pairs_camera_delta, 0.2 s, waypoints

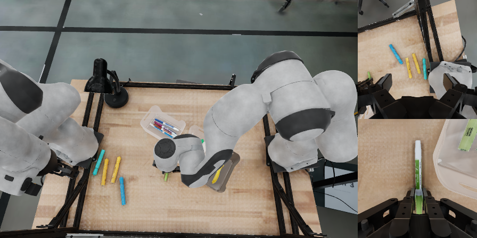R -52 233 1018, -2 42 91, 97 22 -8, 11. L -360 159 679, -2 42 91, -95 -29 11, 85. Camera 1043, 2 -42 -91

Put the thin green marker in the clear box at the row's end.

R: position x=-8 y=-12 z=-24 rotation rx=-0.3 ry=+0.3 rz=+0.5 grip=-11 | L: position x=+0 y=+0 z=+0
